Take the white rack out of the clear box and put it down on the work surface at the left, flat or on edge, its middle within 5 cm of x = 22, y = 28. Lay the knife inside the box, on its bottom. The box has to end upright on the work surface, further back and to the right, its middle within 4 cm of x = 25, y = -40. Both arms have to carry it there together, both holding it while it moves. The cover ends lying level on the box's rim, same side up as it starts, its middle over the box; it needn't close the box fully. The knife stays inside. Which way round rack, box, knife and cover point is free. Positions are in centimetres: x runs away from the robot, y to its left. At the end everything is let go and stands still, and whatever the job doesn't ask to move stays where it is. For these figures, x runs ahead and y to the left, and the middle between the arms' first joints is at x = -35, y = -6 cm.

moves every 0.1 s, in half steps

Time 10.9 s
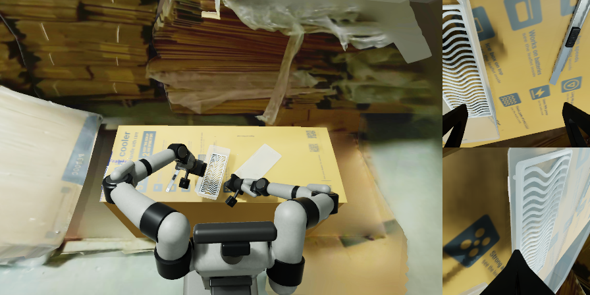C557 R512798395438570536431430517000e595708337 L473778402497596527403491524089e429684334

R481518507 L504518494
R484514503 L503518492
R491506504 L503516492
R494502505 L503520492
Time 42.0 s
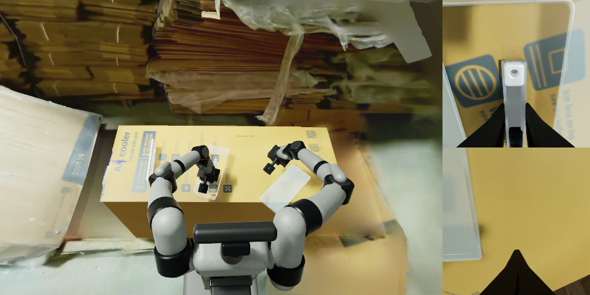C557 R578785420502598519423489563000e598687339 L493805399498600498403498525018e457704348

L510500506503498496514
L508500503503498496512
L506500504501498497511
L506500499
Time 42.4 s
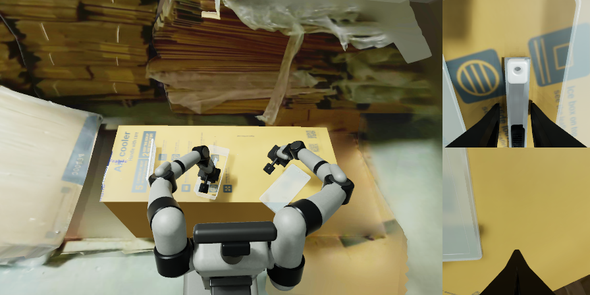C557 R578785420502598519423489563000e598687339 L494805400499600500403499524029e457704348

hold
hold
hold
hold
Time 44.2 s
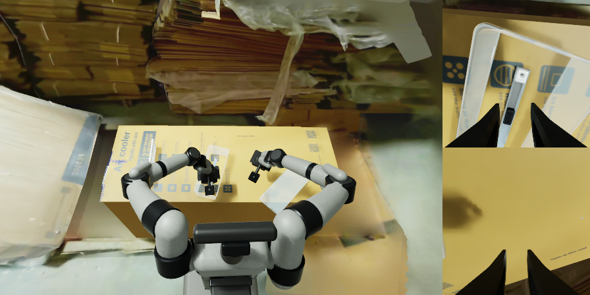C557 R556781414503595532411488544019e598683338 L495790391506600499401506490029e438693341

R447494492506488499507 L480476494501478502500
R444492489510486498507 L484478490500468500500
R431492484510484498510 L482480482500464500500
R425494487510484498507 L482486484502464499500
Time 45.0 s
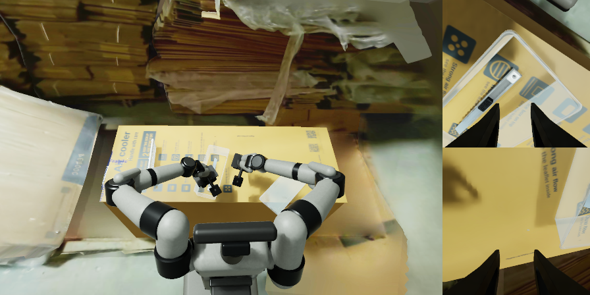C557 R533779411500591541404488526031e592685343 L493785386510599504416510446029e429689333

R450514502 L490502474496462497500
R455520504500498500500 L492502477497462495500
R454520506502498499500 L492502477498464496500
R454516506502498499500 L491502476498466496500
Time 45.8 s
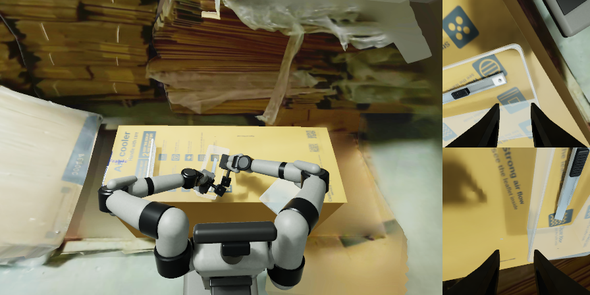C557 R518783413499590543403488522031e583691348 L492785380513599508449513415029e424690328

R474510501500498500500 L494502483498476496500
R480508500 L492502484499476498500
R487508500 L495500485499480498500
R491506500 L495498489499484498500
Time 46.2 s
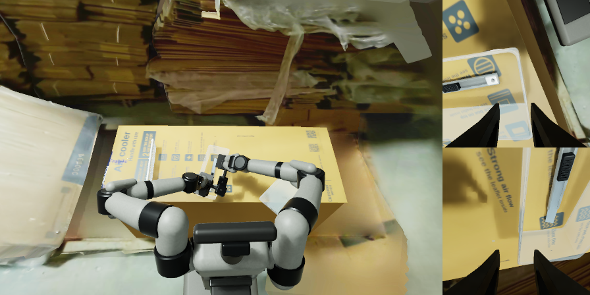C557 R514783414499590543403489521031e581693349 L491785377514599510463514408029e423692327

R494508501 L493498490499484498500
R494506501 L493498490499480498500
R496506500 L496496491499478498500
R496506500 L496498491499482498500
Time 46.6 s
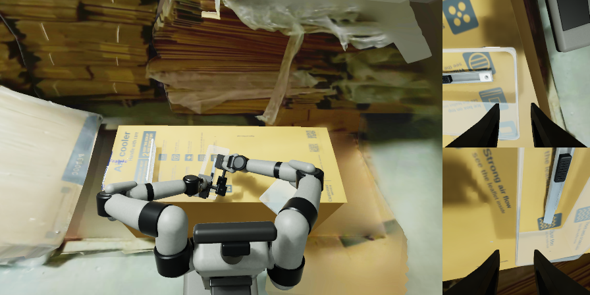C557 R513784414499590543403489521031e580693350 L491785375514598511476514404029e423694326

R497506499 L497498495499492498500
R499506498 L495498498
R499506498 L496496500
R499504498 L496496502
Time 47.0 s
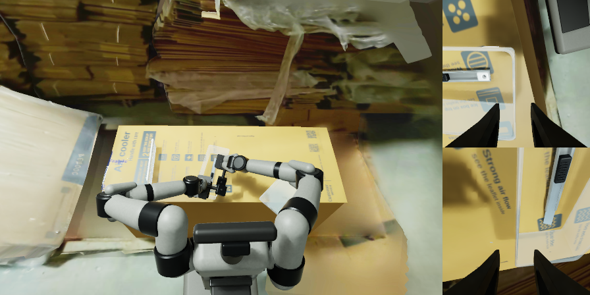C557 R513784414499590543403489521031e580693350 L491785375514598511478514403029e422694325

L498496501
L498496501
L497496499
L498498501
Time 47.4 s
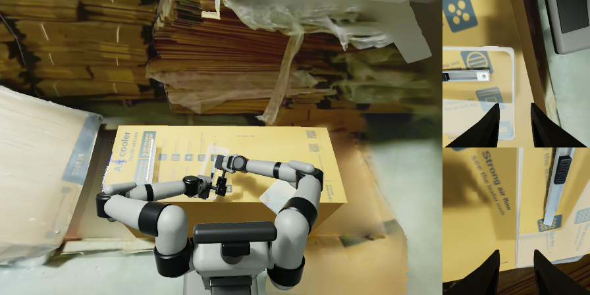C557 R513784414499590543403489521031e580694350 L491785375514598511478514403029e422694325

hold
hold
R496516500503500501500 L496508506
R496528500 L495516509
R493532494 L494516510
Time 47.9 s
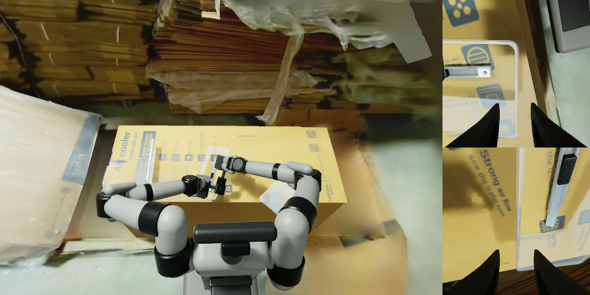C557 R513787414500590544403489522031e579696350 L489786376513599511479513403029e422695325

R493526494 L503520501
R492520497 L505520502
R495518498 L504520503
R495516498 L504516503
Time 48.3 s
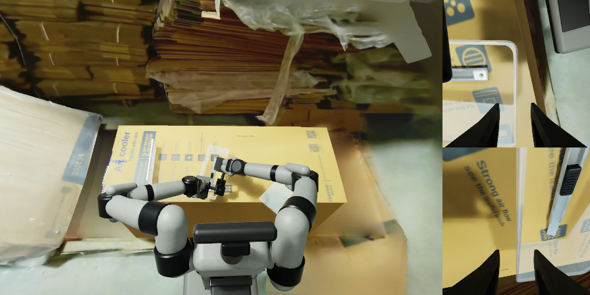C557 R513791414500590544403489522031e577698350 L489790376513599510479513403029e423696326

R495512498 L505512502
R494510496 L505512502
R494510496 L504512505
R495512498 L504514503
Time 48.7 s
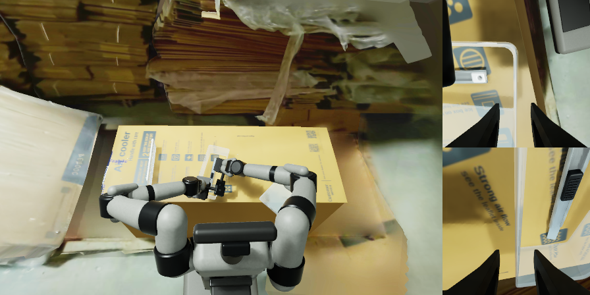C557 R512792414500590544403489522031e577700350 L489791376513599510479513403029e423698326

R496510497 L505510502
R496506497500500500468 L505506502501502502471
R496502497501500502468 L505504502503502501471
R496502497501498502483 L504504500502502499485
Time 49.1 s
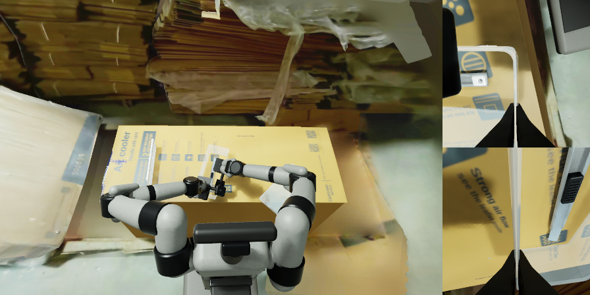C557 R512793415500590544403488523002e576700350 L490792377514598511478513403002e424699326

R498504496
R498502496
R500504496
R498502496
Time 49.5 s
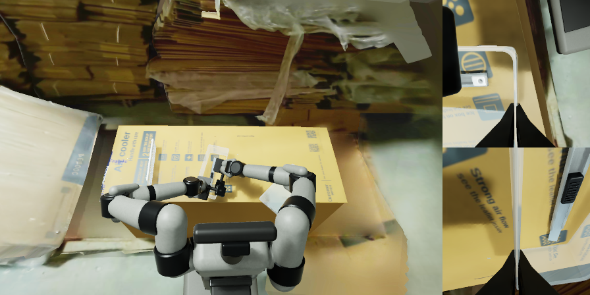C557 R512793415499589545403488522002e576700350 L490792377514598511478514403002e424699326

R498502496
R501502497
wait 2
R499496498 L498494501
R499490498 L498488501
R507478501499502498499 L504478503
R515468504 L509470505498502501499
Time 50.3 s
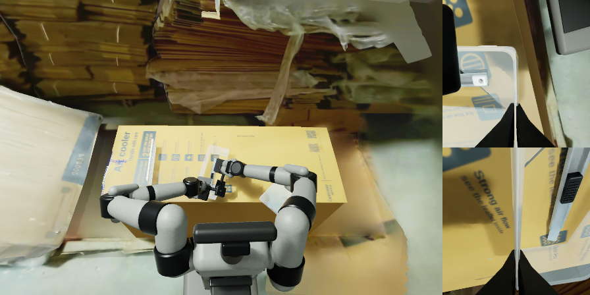C557 R512793414499590544403488522001e577700350 L490792376514598511478514403002e423698326

R535464512500506500499 L527466516501508502499
R552462522502510499499 L541464529503510501499
R569472525502512499499 L557472535504512500499
R573478527502514499499 L558480539504514500499
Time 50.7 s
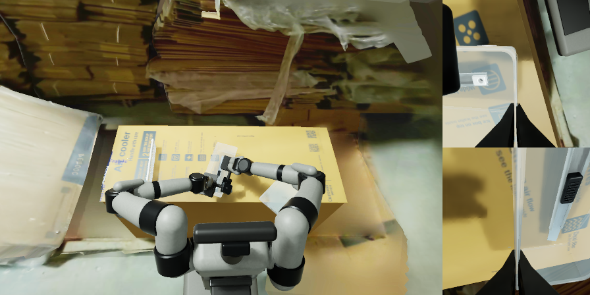C557 R521789415501590543405488527001e582696348 L497788379515599509472513405002e427698330

R571482528502514499499 L556482540504512500499
R571484528502512499499 L556484540504512500499
R575486528502512499499 L560484542504514500499
R575486527501514502499 L560486542505514497499
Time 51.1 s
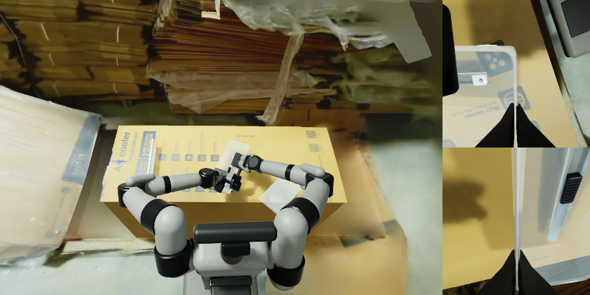C557 R537788419506590543408489536002e588693346 L509787385515598508463514408002e435701337

R573486527501514502499 L560486542506512499499
R573488527502512499499 L560486542504512500499
R575490527502512499499 L562486542504514498499
R574490525500514500499 L563484543504514498499
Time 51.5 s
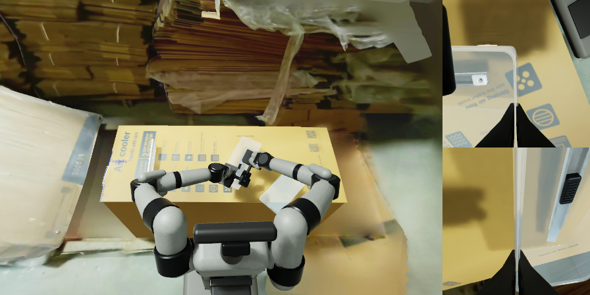C557 R551788423509590543411488544002e591691344 L520787392517598508455515412002e444704342

R576492526500514500498 L564486542504512498499
R574492525500514500499 L563486539504512500499
R575492522500514500499 L562488537504512498499
R576496519500514500499 L564490536504514498499
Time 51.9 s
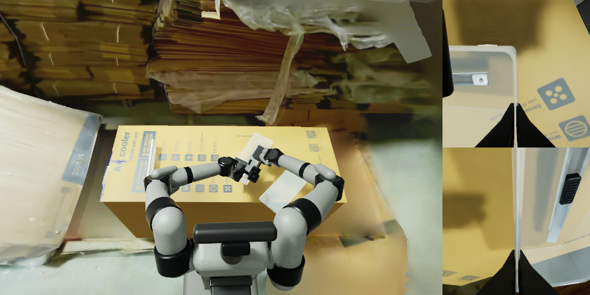C557 R564787428513590542415488552002e593690342 L531786399518598509448517416002e454705346

R576496519500514500499 L565490538504514498499
R577498517500514500499 L565490535502512499499
R578500516500514500499 L567490535501512497499
R575498518500512500499 L565490535503512496499
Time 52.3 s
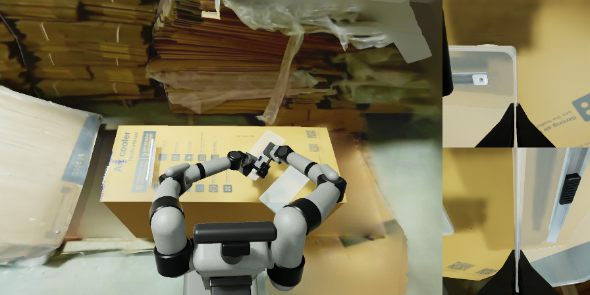C557 R578786432517589542420487559002e595691342 L543786406519598508441518421002e467707349

R575500518498514501499 L565490535503512496499
R578500516498514501499 L569490534502514499499
R563500512499512498499 L556492529502510499499
R552506511499510498499 L549496523502508499499
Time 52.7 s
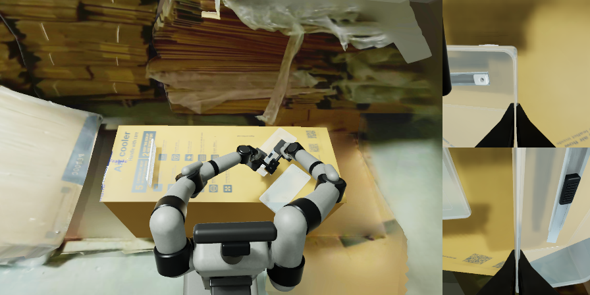C557 R591786435520590540426487565001e594692342 L554786413520598508435520427002e481706350

R545510512498508501499 L541502521499508498499
R538510506498506501499 L535500517
R529512504 L529504510501504497499
R520516506499504498499 L522510509
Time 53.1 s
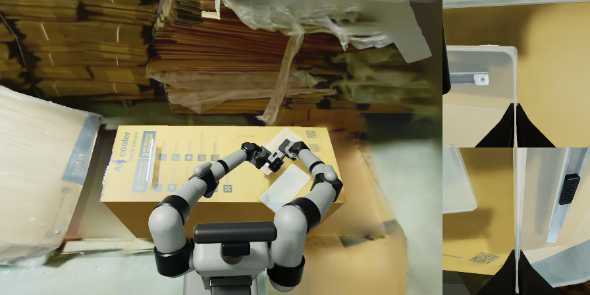C557 R597787437520590539428487568002e593694344 L559787416521598507432520429002e491705350

R518520500 L517512508
R513518498 L513510500
R508514498 L509508500
R505512497 L505506502
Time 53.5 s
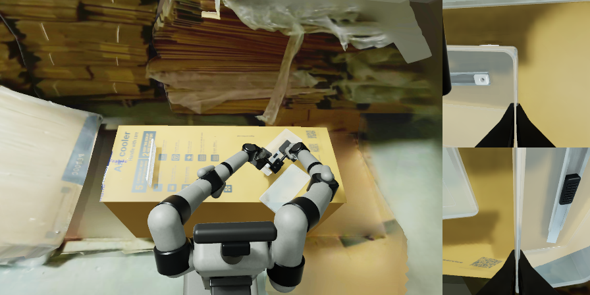C557 R598791437521590539428487569001e591697345 L561791417521597507432520430002e496706349

R505512497 L504504503e495520498
R506508499 L504500503e492520497
R504508500 L504500503
R502510499 L502504504
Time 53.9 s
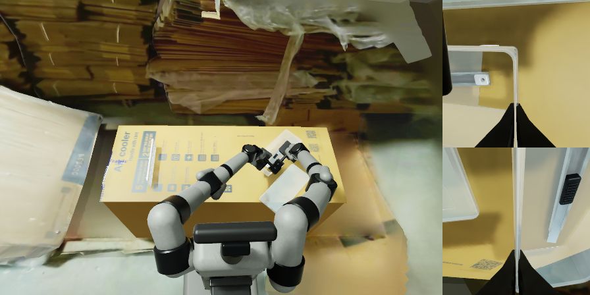C557 R599792437521590539428487569002e590698345 L561792417521597507432520430002e496708349

R503512496 L501504502
R503510496500502500526 L502504499500500500526
R502510495500500500526 L502502499500500500525e495510498
R501506497500500500518 L501502497499500498518
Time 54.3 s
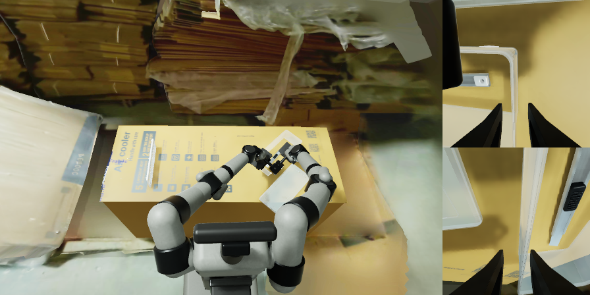C557 R599795436521590538428488569025e590699345 L562793417522597508431521430025e496710348

R503494505
R502490508 L496500500
R502490508 L496498502
R503494505
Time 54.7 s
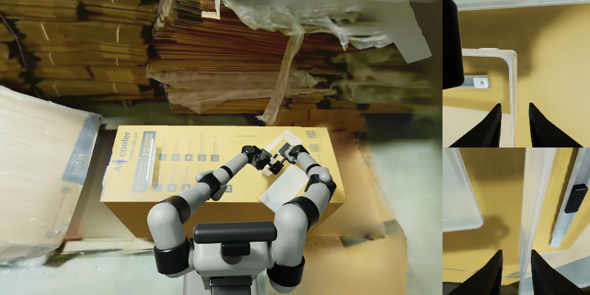C557 R599795436521590538428488569026e590699345 L561793416522597507432521430026e496710348

R502496504
R501496502 L501496502
hold
hold
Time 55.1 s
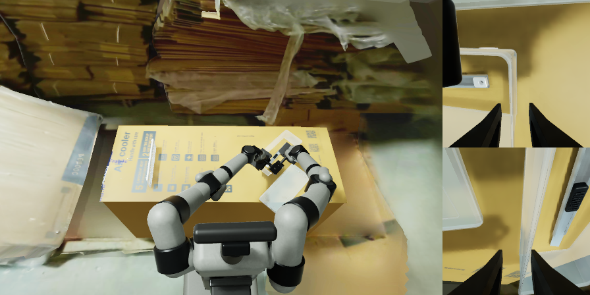C557 R599795436521590538428488569026e590698345 L561793416522597507432521430026e495711348

hold
R497492499502508504500 L498490501
R496484495503514505500 L497484499
R492458479504526509500 L482460495501498502500
R492434469506534513500 L467440487500496504500
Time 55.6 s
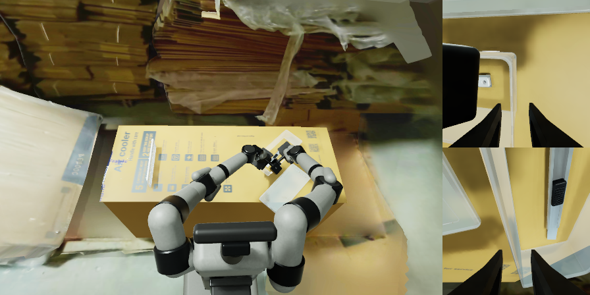C557 R596790434521590538439481577026e594696342 L561787414522597507432520430026e489711349

R502448481512550521500 L449442482499492507500
R513474498516566525500 L441454477499490507500
R509502496514568529500 L439466469498490505500
R499520483510564531500 L441466468498490505500
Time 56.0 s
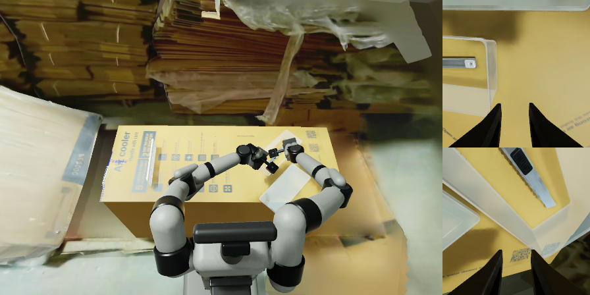C557 R597783434522589539483464592026e599693339 L552777408519598507436517425026e472710349

R498518486512564530500 L443464467497488508500
R497510495514564529500 L443462465497490508500
R494508496509540518500 L464474480500494504500
R482508482500516518500 L460474481500492504500
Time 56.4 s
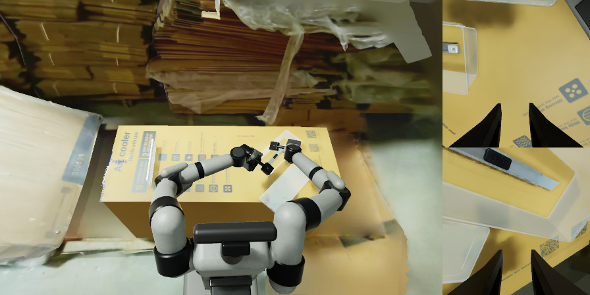C557 R597784433521590538523458588026e600697338 L543770401515599506440514421026e461707348

R482504471495508522500 L454470469498490505500
R495496467495510522500 L449460462498490505500
R509496478497508512500 L464474480500492504500
R500500476496506515500 L461476479498492505500
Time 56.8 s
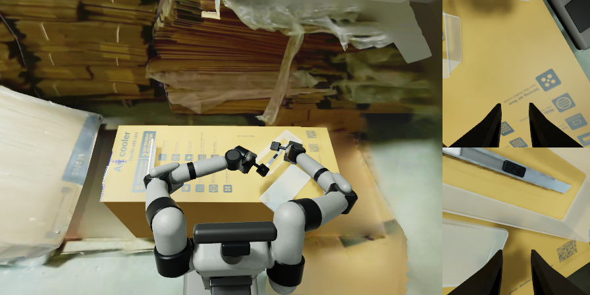C557 R596783428511593534533464587026e603695335 L535764395512599505444511418026e452702347

R490500469495508522500 L456468468495492504500
R492496464494508525500 L452458463498492505500e455448490
R498492459493512528500 L450460469499490507500e460442490
R493492452492514535500 L451460470501490506500
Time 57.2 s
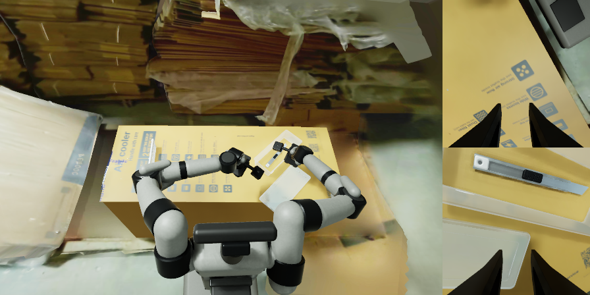C557 R593781421495595530546476586026e608692330 L527757387508600503449506414026e445695345

R491490449493514537500 L465468481502492504500
R495492447492514535500 L475484485
R495492447492514535500 L487494495
R492490451492514535500 L495498498e500478500
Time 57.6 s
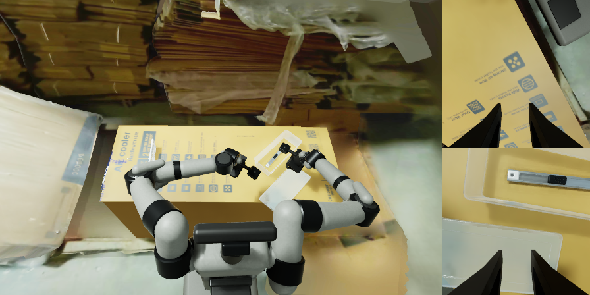C557 R590778411473592526558494581026e613688323 L523754384506600503451505413026e442691343

R492492451492516535500 Le504478503
R492492451492516535500 L500498509
R497500451492516535500 L500496509
R499506452492518535500 L503498505
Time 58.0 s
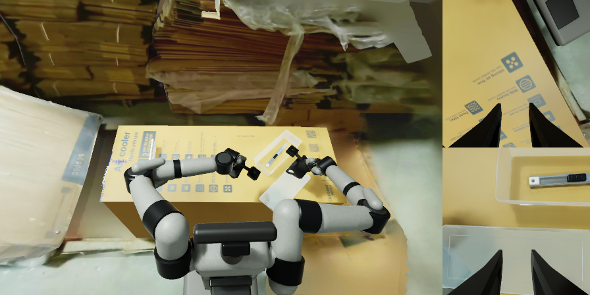C557 R589776403454584527567513573026e616684317 L522754383506600502451505413026e442689343

R498516450489520534500
R498522450489520534500
R499524452489520534500
R504526452489520534500 Le504486503
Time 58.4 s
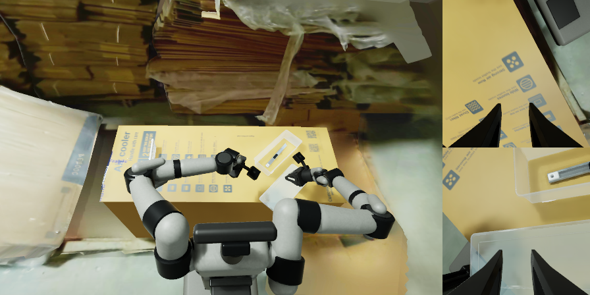C557 R587778395438573530570534563026e618684313 L522754384506600503452506413026e442689343

R509526454490522531500 Le504486503
R507526455490522531500
R505524454489522534500
R507524455489522534500
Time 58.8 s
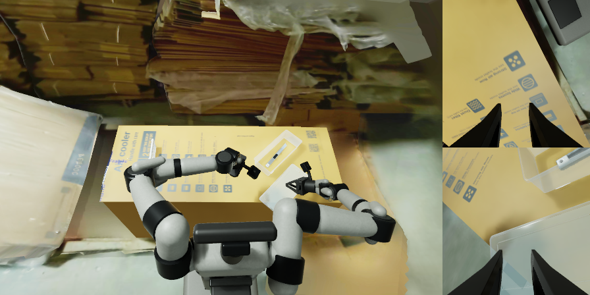C557 R587782387428559536568554549026e619685310 L522753385506600504452506413026e442687344

R509524454490522531500
R507524455490522531500
R505522455490522531500
R507524455490522531500
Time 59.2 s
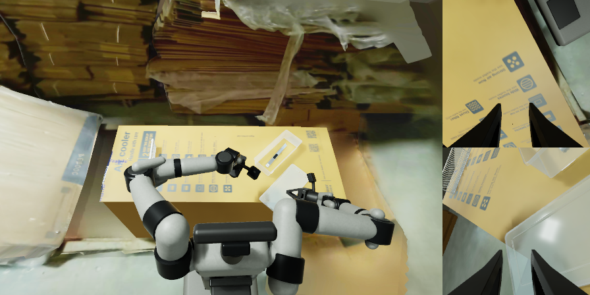C557 R587785379422544544560572535026e619688308 L522753384506600503452506413026e442687344

R507522455491522533500
R507524455491524533500
R507524455490522531500
R505524454490522531500
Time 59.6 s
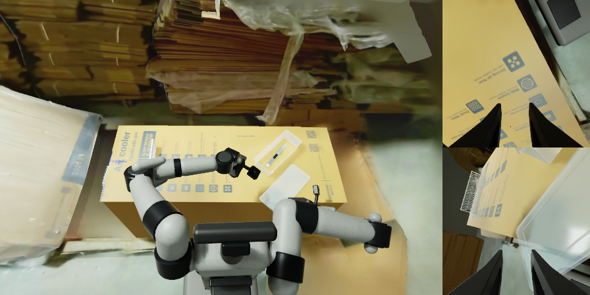C557 R589789371421529554546586522026e619692307 L522753384506600503452506413026e442687344

R504522456491522533500
R499524456491522533500
R501528460491522533500
R502530462491522533500
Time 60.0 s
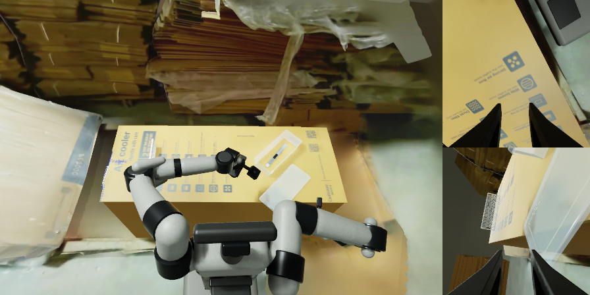C557 R590792364425514565528595512026e619699305 L522753384506600503452506413026e442687344

R499538470490522531500
R497538479491518528500
R497530488495514522500
R500522496497512517500
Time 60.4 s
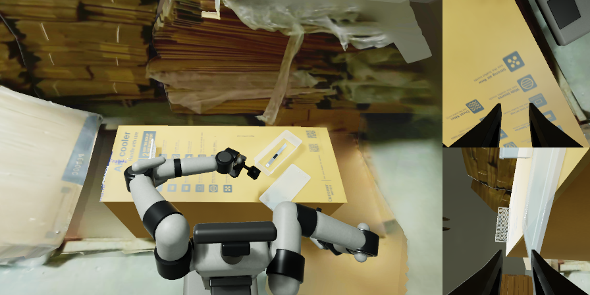C557 R590798361432505573512599504026e617707304 L522753384506600503452506413026e442687344

R501520497497510512500
R501520497496508511500
R499516498498506510500 Le503490501
R499514498500506509500 Le503490501
